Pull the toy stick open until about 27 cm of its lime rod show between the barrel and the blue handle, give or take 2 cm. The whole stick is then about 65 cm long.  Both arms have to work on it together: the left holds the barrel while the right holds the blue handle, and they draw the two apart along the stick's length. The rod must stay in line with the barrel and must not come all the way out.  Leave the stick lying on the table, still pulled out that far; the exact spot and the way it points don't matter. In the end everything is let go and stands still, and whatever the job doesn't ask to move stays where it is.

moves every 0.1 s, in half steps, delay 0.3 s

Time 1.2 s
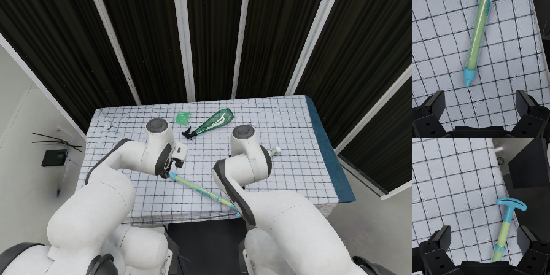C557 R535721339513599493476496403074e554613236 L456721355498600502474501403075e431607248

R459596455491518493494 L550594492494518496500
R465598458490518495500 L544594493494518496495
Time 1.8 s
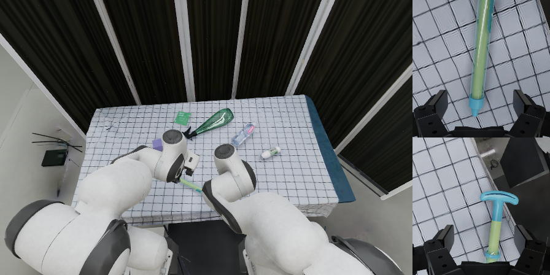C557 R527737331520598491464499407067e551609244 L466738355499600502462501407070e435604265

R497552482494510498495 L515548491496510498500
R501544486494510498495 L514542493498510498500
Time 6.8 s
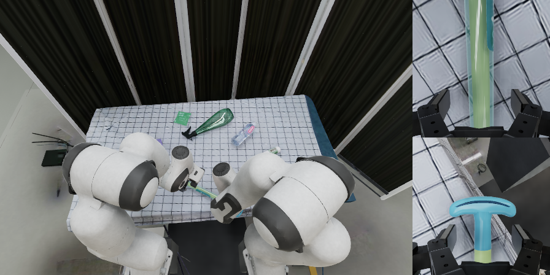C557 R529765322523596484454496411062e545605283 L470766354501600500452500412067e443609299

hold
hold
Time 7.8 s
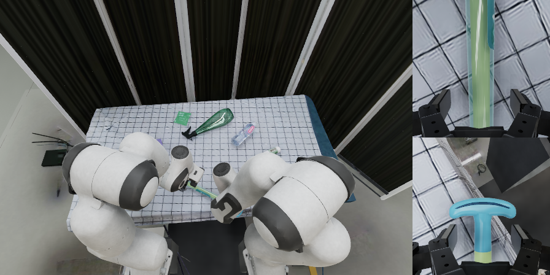C557 R529765322523596484453496412053e545605283 L470766354501600500453500412059e442609299

R500500500500500500480 L500500500500500500473
R500500500500500500481 L500500500500500500473
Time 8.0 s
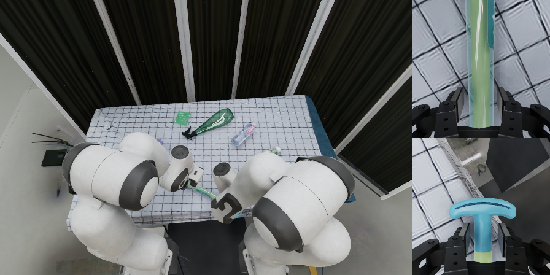C557 R529765322523596484453496412026e545605283 L470766354501600500453500412032e442609299

R500500500500500500481 L500500500500500500473
hold
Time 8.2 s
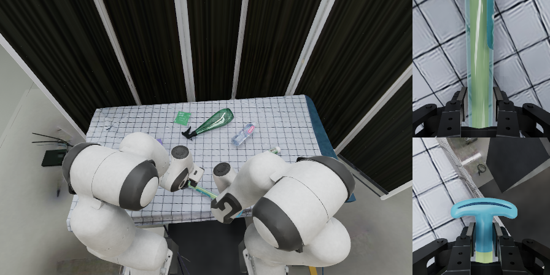C557 R529765322523596484453496412019e545605283 L470766354501600500453500412027e442609299

hold
L500500500
hold
R502492502 L498494500
R504484504500498500490 L496486502
R517476515500492500490 L481476513500494500490
R530466526500488500490 L468468524500488500490
R547464539502484498490 L450466536500484500490
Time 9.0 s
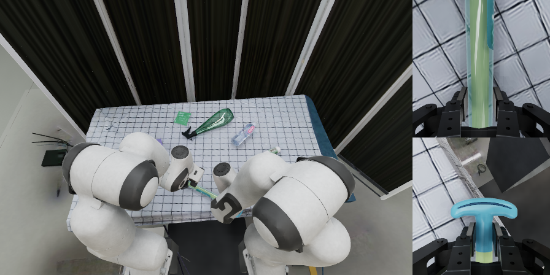C557 R529765322523596484453496412019e545605283 L470766354501600500453500412027e442609299

R555466544502482498490 L441464540500484500490
R562472548502480496490 L435468541502484500490
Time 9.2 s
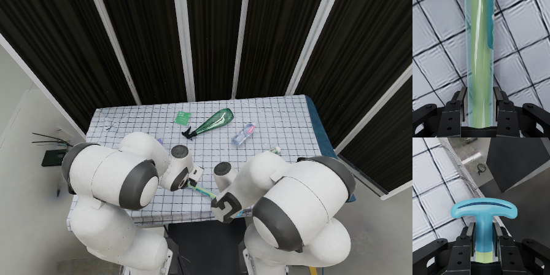C557 R530765323522596484455495411019e545605283 L469765355500600499455500411027e442609299

R570478547502480496490 L431470539502484500490
R574482547500480496490 L432476533502484500490
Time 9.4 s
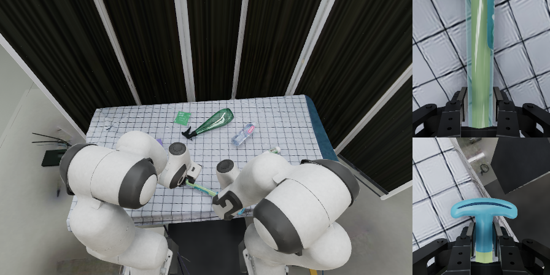C557 R533763326522596485458495409019e545605281 L466765357500600499459499409027e441609299

R570486547500482496490 L434478529502486500490
R566488549500482498490 L438482527502486498490
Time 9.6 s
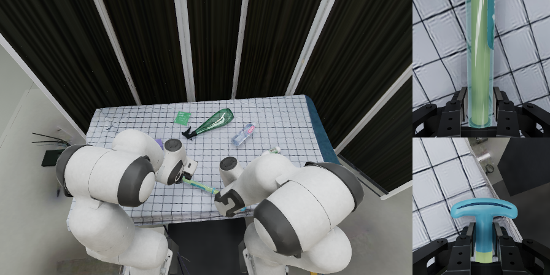C557 R536762329523596486462496408019e546605280 L461764361500600499463499407027e440609300

R560492548500484498490 L441484522502488498490
R543494537500488500490 L457486515500492498490
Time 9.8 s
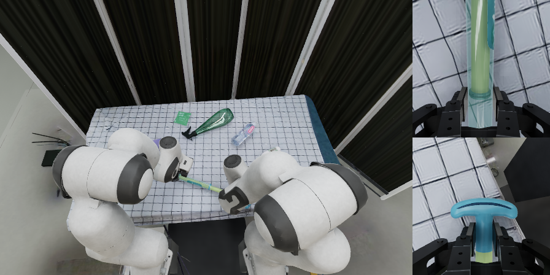C557 R542762332524596487466496406019e547605281 L456763363500600499468499405027e438609300

R535500534500490500490 L465492511
R526504530498490502490 L471496508500498498490
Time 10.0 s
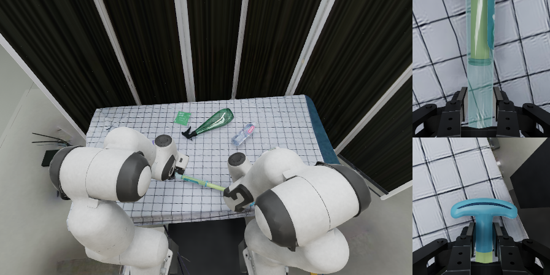C557 R547761335525596488470496405019e548605281 L451763366500600500472500404027e437609300

R524508528498490502490 L475500508500498498490
R516508523496494502490 L480500505
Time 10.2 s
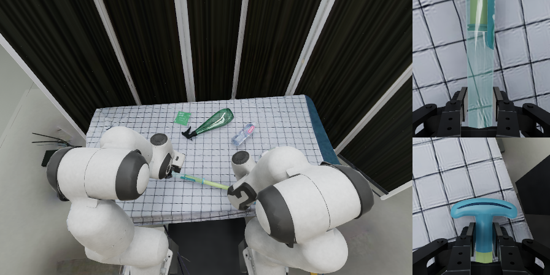C557 R551761337526596490472497404019e548605282 L447762367500600500475500403027e436609300

R512512521496496502490 L484504505
R507514520496496502490 L488508507500500498490
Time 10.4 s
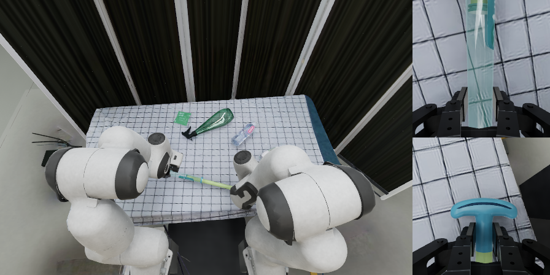C557 R553761339527596491475498403019e549605283 L445762368500600500476500403027e435609301

R505516520 L488510507
R505518518 L489510509
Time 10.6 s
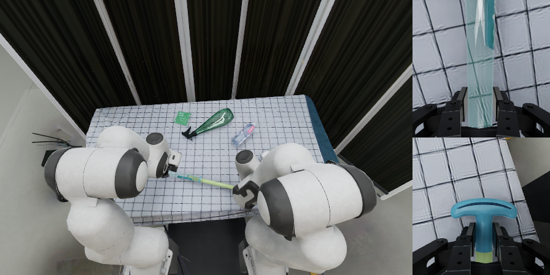C557 R555761340527596491476498403019e550605284 L443763368500600500477499403027e435609301

R503520516 L493512509
R501520514 L495514508
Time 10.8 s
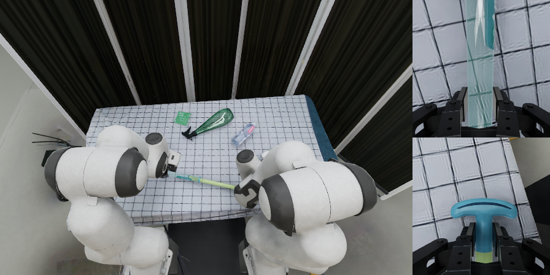C557 R556762340527596491477498403019e551605286 L442763368500600499478499402027e435609302

R497516514 L499510508
R497512512 L499506508
